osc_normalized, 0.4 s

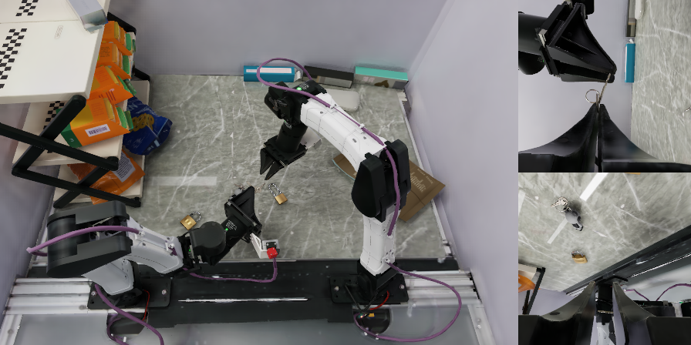R 270 -47 162, -14 18 -97, -78 -63 0, 20. L 201 -3 170, 71 -70 -2, -4 -1 -100, 2. Camera -202 26 943, 51 -5 -86, -3 -100 4

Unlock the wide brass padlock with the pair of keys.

[-0.105, 0.321, -0.166, -0.041, -0.049, 0.026, 0.33, -0.278, 0.203, 0.001, 0.266, 0.156, 0.072, 1.00]
